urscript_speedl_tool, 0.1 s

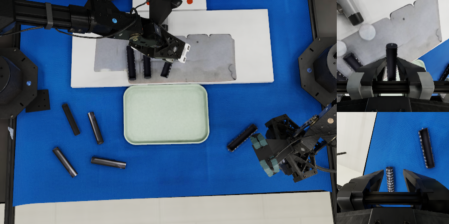R 269 845 45, -17 96 -22, -36 14 92, 41. L 5 860 320, 40 92 5, 86 -35 -37, 18. Camera 925, 0 98 19, 100 0 0

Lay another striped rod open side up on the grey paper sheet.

speedl(in_tool([-0.090, -0.029, 0.001, -0.14, -0.38, -0.11]), a=5) # right
rq_move(86) # right
speedl(in_tool([0.010, -0.033, 0.016, 0.42, -0.18, -0.42]), a=5) # left
rq_move(240) # left
